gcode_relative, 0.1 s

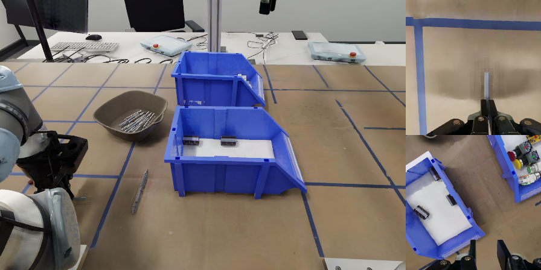R 492 -126 382, 1 0 -100, 86 -50 1, 28. L 231 335 30, 0 1 -100, -100 -5 0, 5. Camera -68 -18 508, 74 5 -67, 5 -100 -2

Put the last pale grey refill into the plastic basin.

T1 G91 G1 X0.0 Y0.0 Z0.0 A0.0 B0.0 C0.0 S27.9
T2 G91 G1 X3.5 Y-0.7 Z3.7 A0.0 B0.0 C2.0 S0.0
